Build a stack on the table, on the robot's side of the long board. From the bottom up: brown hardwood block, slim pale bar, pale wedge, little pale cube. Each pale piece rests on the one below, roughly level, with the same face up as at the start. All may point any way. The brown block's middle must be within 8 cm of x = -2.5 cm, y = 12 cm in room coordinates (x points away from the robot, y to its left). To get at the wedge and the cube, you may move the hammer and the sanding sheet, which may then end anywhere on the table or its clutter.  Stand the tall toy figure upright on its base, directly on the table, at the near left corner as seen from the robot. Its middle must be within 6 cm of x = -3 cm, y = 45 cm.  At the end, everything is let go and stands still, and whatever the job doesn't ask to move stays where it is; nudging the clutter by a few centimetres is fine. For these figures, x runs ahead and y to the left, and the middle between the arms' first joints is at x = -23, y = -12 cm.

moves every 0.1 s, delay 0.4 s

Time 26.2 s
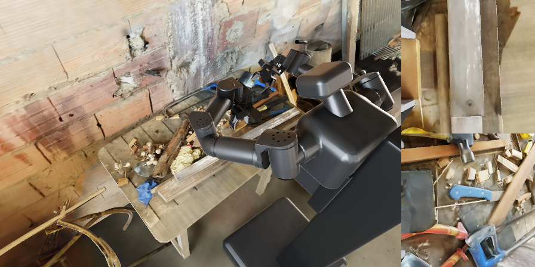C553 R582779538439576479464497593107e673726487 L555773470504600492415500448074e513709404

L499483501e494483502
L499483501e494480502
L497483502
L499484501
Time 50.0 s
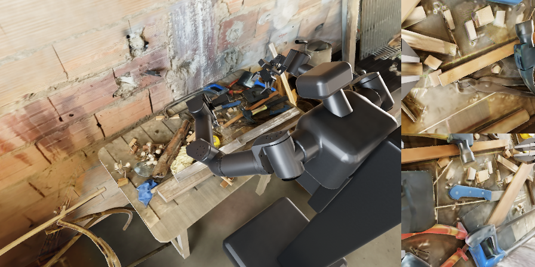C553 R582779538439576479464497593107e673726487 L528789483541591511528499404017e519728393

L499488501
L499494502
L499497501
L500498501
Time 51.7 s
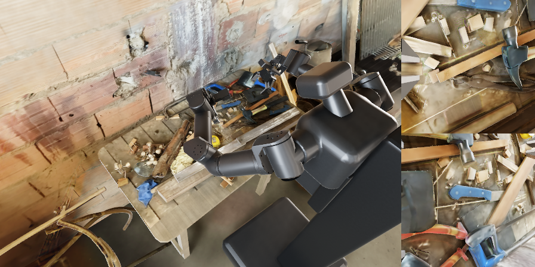C553 R582779538439576479464497593107e673726487 L527780481540591510523501403016e514723389

L497487420497532504490e474467453
L500487411495531502490e479466451
L504486410495528500490e484466450
L506486415495525497490e490469453
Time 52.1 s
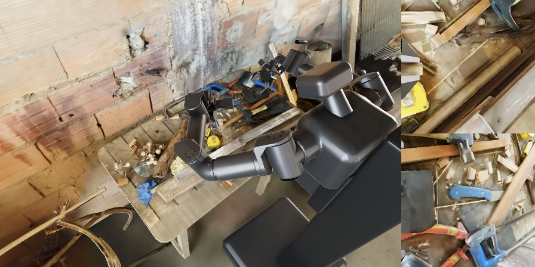C553 R582779538439576479464497593107e673726487 L527774461534594498482505402016e505715377

L508486426495520495490e495474460
L507488443496514496490e499480468
L505492465498508497490e500487480
L502496486499503499490e500495492
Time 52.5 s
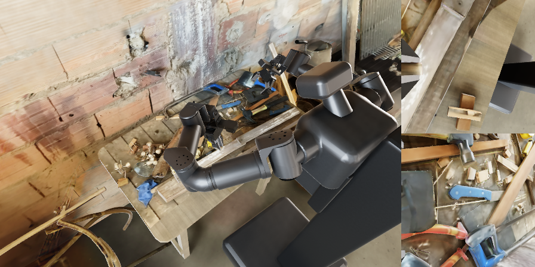C553 R582779538439576479464497593107e673726487 L529768425530593478442500418016e498703359

L501499497
hold
hold
hold
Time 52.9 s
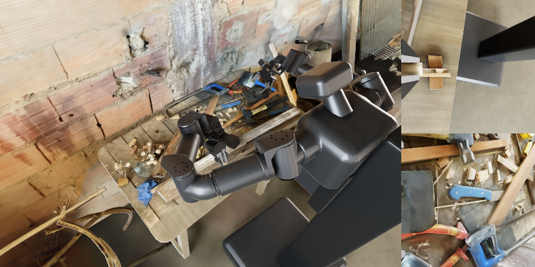C553 R582779538439576479464497593107e673726487 L531764409531591471432499427016e497697349

hold
L502505498
L504510495
L505512492
L506512491
L506512491
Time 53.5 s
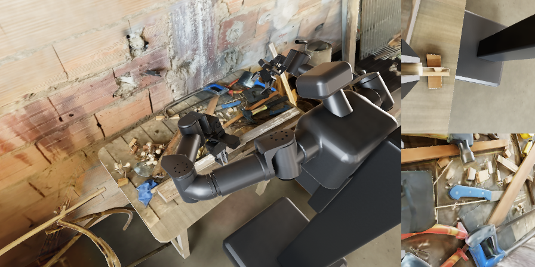C553 R582779538439576479464497593107e673726487 L532766409530591471432499427016e497697349

L506513491
L505512492
L505511493
L505512492
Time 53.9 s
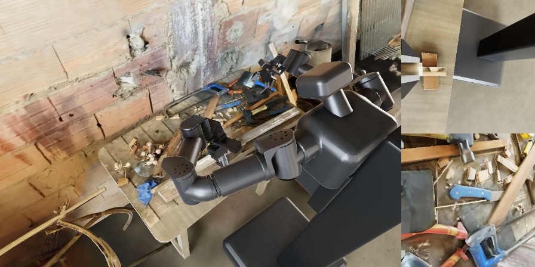C553 R582779538439576479464497593107e673726487 L534770407530591471432500427016e498698348

L505513491
L505513491
L506512492
L506512492
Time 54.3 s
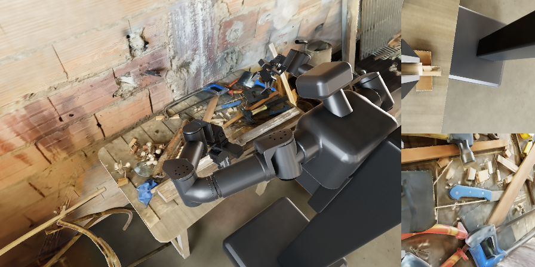C553 R582779538439576479464497593107e673726487 L536774404530591471432500427016e498699347

L505511492
L503512494
L501513497
L500510499
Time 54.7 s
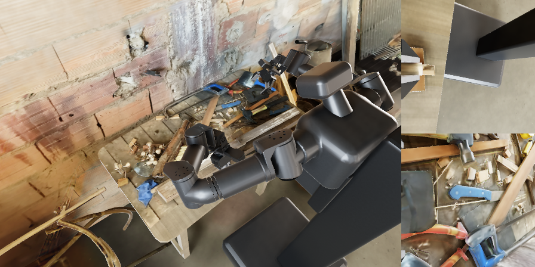C553 R582779538439576479464497593107e673726487 L538779402530591471432500427016e499700346

L501506499
L501503499500500499514
L500502499500500499514
L498496501500500500511
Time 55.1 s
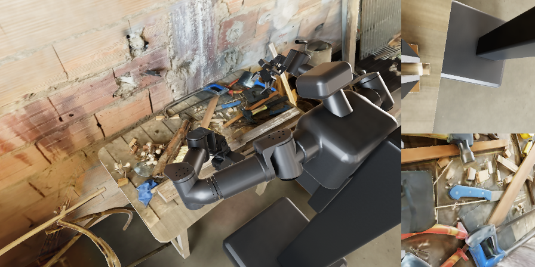C553 R582779538439576479464497593107e673726487 L538783401530591471432499427016e499701346

L496490503
L495486504
L494486505
L494486505
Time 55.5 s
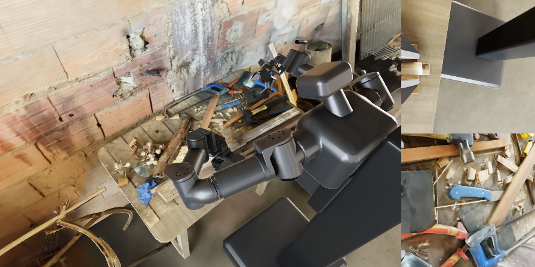C553 R582779538439576479464497593107e673726487 L538784401531590471432500427029e499701346

L494486505
L495486505
L496489504
L497489502500500500493
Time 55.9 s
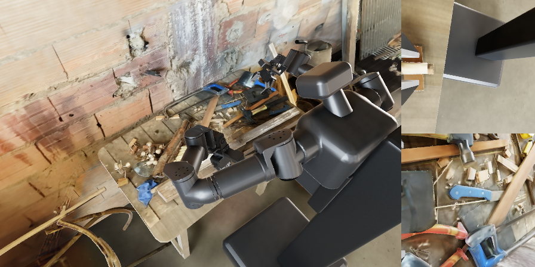C553 R582779538439576479464497593107e673726487 L536778402531590471432500427029e498699346

L498486500500500500493
L499485501501500500495
L499485501
L499487500
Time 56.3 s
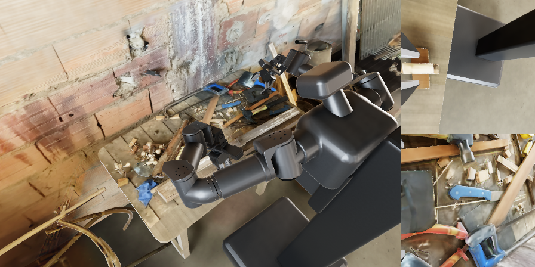C553 R582779538439576479464497593107e673726487 L535773403531590470432500427027e498698346

L499493501
L499498501
hold
hold
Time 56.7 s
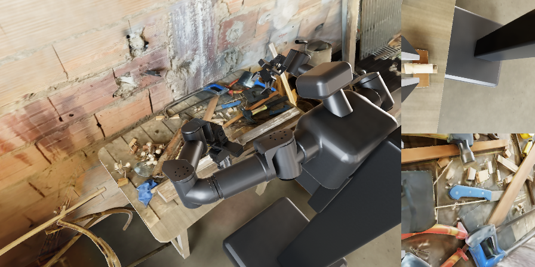C553 R582779538439576479464497593107e673726487 L535768403531590471432500427023e498696345

L498500502e500501502
L494502508500499501500e499503506
L490504518501498502500e498506512
L485506528502497503500e498508518
L481508536503496503500e498511524
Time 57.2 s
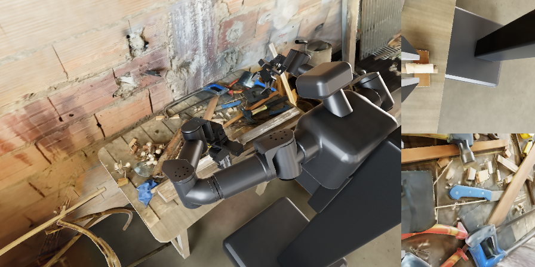C553 R582779538439576479464497593107e673726487 L535767404531591471432500427023e498696345

L479508543504496503500e499512529
L478508548504495504500e500514534
L479507553504494504500e502514538
L481506557504493503500e505514542
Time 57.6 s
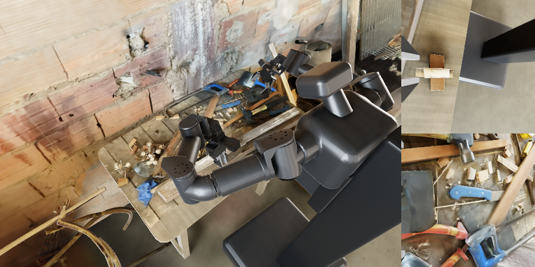C553 R582779538439576479464497593107e673726487 L529770414529592475435499424023e497699352

L482505559504493502500e507514545
L485504560503492501500e511513547
L490503559503492500500e514512548
L496503557502492499500e517510548
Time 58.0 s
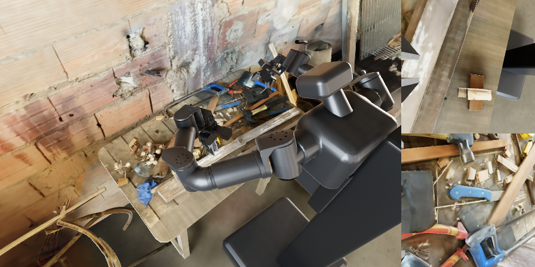C553 R582779538439576479464497593107e673726487 L520773434526595482442500419023e498704366

L500503553501492499500e520508547
L505503549501492498500e522506545
L510503544500492497500e524505542
L513504539499493497500e526503541
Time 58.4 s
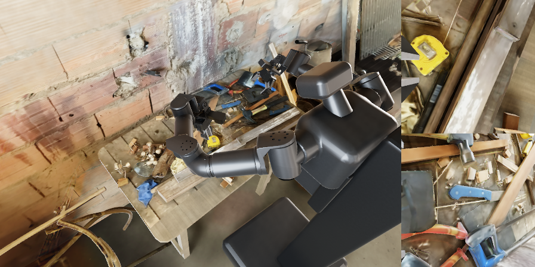C553 R582779538439576479464497593107e673726487 L515775458527595488452503412023e503709384

L518504534498494496500e527501538
L520504528497495496500e527499534
L521505522497495496500e526499529
L522505517497496496500e523498524
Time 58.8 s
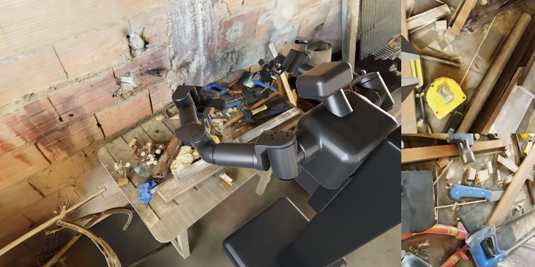C553 R582779538439576479464497593107e673726487 L518776476531595491462504407023e512711401

L520505513497497496500e521498520
L517503509497498497500e518497517
L513502506498498498500e512499510
L508502504e506500505
